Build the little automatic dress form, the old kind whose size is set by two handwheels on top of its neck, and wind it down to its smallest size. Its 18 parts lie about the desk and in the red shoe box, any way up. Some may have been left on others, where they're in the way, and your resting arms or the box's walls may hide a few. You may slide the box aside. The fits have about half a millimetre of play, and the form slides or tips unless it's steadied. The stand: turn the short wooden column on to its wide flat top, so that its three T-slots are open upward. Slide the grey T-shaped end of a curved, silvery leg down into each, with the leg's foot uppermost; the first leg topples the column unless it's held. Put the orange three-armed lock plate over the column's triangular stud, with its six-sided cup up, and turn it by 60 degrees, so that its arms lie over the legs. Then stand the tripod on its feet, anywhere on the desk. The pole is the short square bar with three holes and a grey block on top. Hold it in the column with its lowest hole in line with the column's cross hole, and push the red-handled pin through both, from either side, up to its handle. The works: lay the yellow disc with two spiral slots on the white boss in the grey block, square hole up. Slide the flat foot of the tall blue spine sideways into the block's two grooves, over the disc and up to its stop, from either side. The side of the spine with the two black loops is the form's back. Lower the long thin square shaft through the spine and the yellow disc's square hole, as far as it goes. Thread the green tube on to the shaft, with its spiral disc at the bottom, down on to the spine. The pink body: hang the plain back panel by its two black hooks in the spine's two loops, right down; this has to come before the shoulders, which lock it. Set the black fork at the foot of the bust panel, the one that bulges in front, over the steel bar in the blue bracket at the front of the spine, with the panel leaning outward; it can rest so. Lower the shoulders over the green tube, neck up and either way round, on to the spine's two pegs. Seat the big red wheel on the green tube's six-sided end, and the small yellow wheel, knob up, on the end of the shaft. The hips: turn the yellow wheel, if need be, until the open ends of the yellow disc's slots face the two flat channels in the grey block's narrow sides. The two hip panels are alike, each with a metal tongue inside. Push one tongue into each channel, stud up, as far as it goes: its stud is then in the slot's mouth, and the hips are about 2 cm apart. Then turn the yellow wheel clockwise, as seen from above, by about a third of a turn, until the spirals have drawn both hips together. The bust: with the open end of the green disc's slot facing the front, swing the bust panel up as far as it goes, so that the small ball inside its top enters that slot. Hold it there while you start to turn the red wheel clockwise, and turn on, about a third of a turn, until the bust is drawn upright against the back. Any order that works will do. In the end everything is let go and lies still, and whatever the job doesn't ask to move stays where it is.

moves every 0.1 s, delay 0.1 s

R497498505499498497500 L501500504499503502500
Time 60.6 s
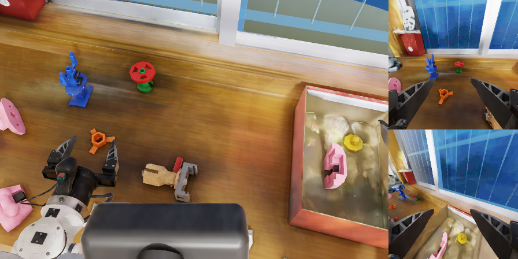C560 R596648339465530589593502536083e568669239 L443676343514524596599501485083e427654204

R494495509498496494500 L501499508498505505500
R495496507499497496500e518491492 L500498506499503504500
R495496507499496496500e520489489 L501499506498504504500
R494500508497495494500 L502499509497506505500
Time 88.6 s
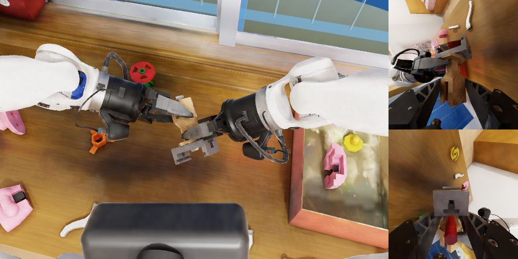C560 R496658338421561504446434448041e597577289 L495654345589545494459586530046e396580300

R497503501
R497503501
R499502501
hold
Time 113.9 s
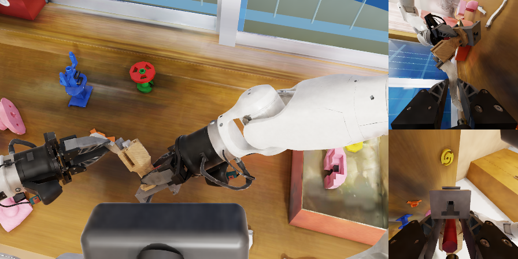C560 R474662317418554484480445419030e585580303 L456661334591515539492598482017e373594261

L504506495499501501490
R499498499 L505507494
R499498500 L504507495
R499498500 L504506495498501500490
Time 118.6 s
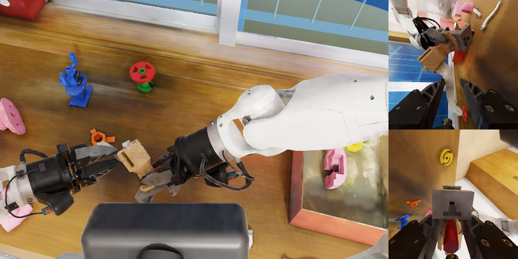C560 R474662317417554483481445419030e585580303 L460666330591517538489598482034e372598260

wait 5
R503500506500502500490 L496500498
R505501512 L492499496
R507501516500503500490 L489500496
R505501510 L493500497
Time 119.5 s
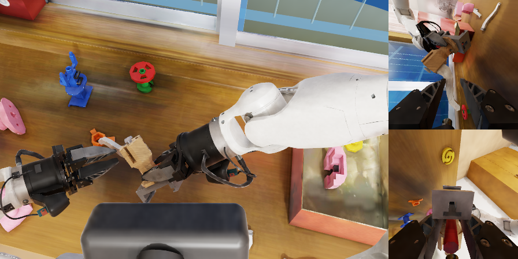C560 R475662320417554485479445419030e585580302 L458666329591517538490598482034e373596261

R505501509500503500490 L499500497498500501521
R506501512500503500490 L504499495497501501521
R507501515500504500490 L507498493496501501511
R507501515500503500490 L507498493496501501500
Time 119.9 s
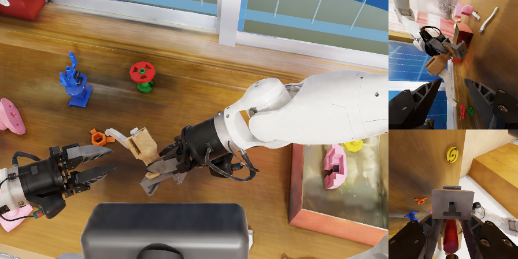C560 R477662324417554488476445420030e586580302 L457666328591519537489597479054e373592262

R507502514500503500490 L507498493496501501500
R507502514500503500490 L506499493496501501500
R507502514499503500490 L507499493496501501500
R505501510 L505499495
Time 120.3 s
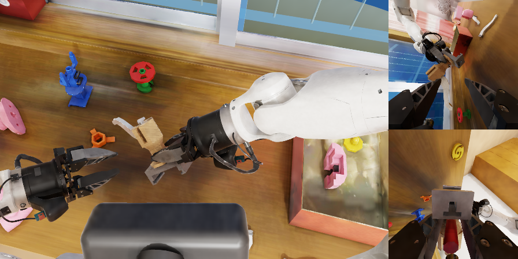C560 R479662330416554492473446420030e587580301 L460665325591522535487596474054e374588264

R505502509500503500490 L508499495497501500500
R506502511500503500490 L512500494495502500500
R507502514499503500490 L514499493495502500500
R507502514499503500490 L514499494495501501500
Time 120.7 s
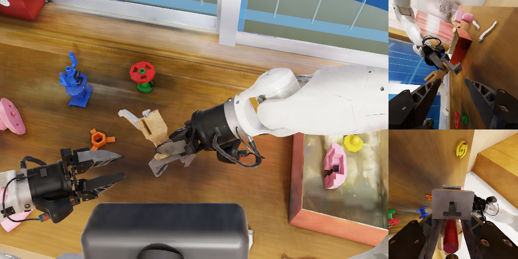C560 R481662334416554495470446421030e587581301 L463665323591524533486594469054e375587264

R507502513500504499490 L515499493495501501500
R507502513500504499490 L515499493495502500500
R507501514500503500490 L514499493495502500500
R506501511 L510499495497501500500
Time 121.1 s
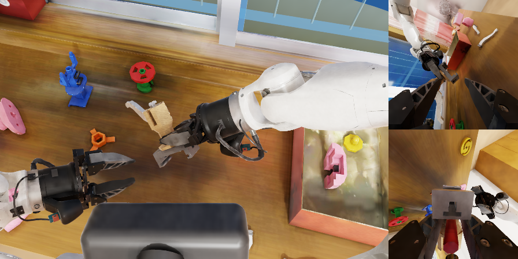C560 R484663340416554499466446423030e587581301 L469665321592527529485591462054e375587265

R506502510499502500490 L511500495496501501500
R506502511499503500490 L513501495495501501500
R507502513499504500490 L515500493495502500500
R507502513499503500490 L514501493495501500500
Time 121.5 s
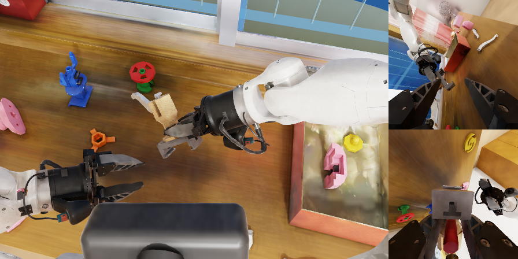C560 R486663345416554502464446424030e587581301 L473665319592530526483589457054e375588266

R507502514500503500490 L514500493495501500500
R507503514500503500490 L515500493495501500500
R507503513499503500490 L515500494495502500500
R505502509 L510500495496501500500
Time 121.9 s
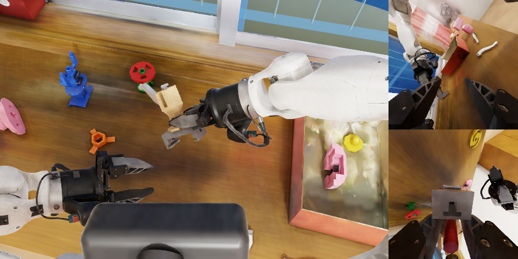C560 R488663350416554505461446426030e587582302 L479666316592532522482585450054e374591265

R504502509500502499490 L510501495497501500500
R505502511500503500490 L513502494496501501500
R507502513500503500490 L514501494495501500500e499511502
R507502513499503500490 L514502493495502500500
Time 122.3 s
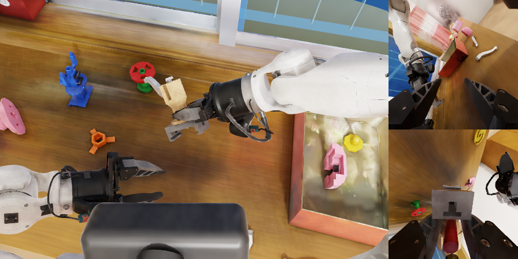C560 R490663355416554508458446427030e587583302 L483666314592534519481582446054e373595265

R507502513499503500490 L514503493494501501500
R506502513500503500490 L514503492494501501500
R506502513500503500490 L514503491495502501500
R504502509 L511502494497502500500
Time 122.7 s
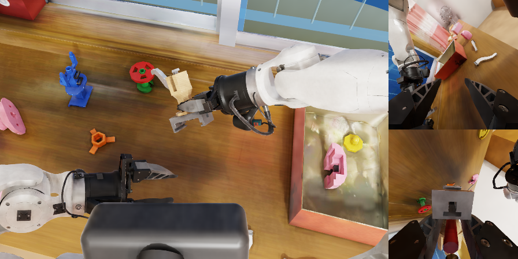C560 R493664360416554512455446429030e587583303 L489667312592537515479577440054e375595271

R502501504 L511502494496502500500
L512503494495501501500
L513504494495501501500
L514503492495502500500
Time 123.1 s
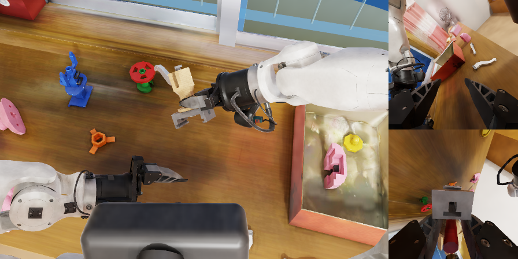C560 R494664362417554513454446430030e587584303 L493669310592538512478573435054e378593279

L513504493495502500500
L513504494495501501500
L513504494496501501500
L511502494497502500500
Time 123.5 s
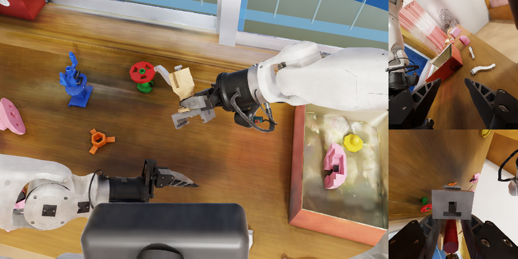C560 R494664362417554513454445430030e587584303 L499670307592539507476568431054e382592287

L511503494496502501500
L512505495495501501500
L512506494495501501500
L512506494495501501500
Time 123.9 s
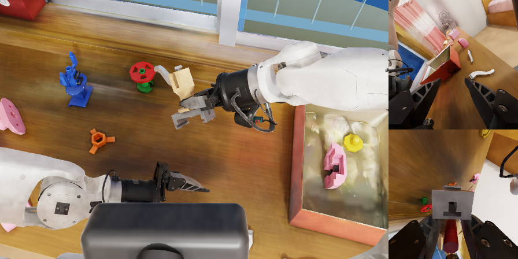C560 R494664362417554513454445430030e587584303 L503672305591540503475563427054e386593294

L513505494496501500500
L513505494496501500500
L512506494495502501500
L510505496496502501500
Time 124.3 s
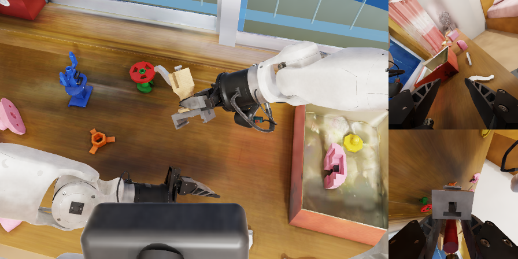C560 R494664362417554513454445430030e587584303 L509674303591541499473558423054e391594300

L510505495496501501500
L512506494495501501500
L512506494495502501500
L512507495496502501500
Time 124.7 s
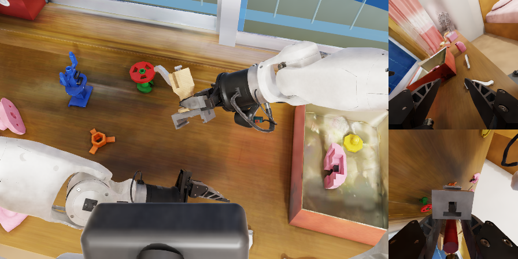C560 R494664362417554513454445430030e587584303 L513676301591542495472553420054e396596305

L512507494496501500500
L512506494495501500500
L512506494495501501500
L511505495496501501500
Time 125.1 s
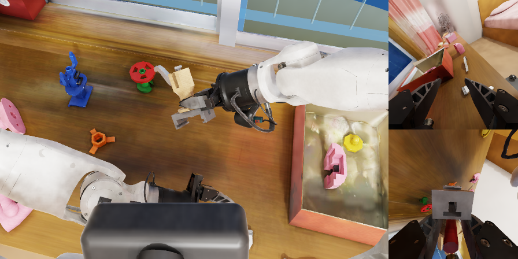C560 R494664362417554513454445430030e587584303 L518678299591541491470547417054e401599309

L510506495496502501500
L511507495496502501500
L512508494496501501500
L512508494496501500500
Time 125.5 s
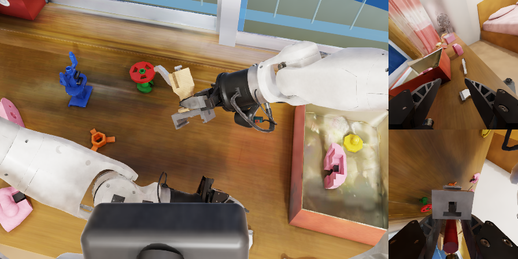C560 R494664362417554513454445430030e587584303 L523681297590542487468541415054e406601312

L511507494496501500500
L511507495495501501500
L512507494495502501500
L511506495496502500500
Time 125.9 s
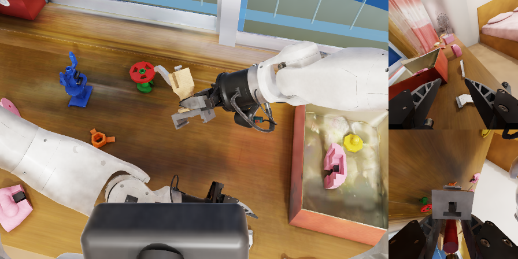C560 R494664362417554513454445430030e587584303 L527684294589541483467535412054e411605315

L510507495496501501500
L510508495496501501500
L511508494496502500500
L511508494496501501500
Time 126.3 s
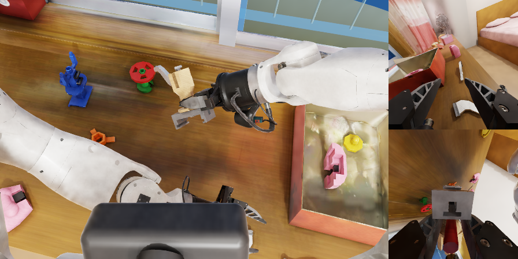C560 R494664362417554513454445430030e587584303 L532687292589541479465530411054e416608317

L512508495496501501500
L512508494496502500500
L511508495496501500500
L510507495496501501500
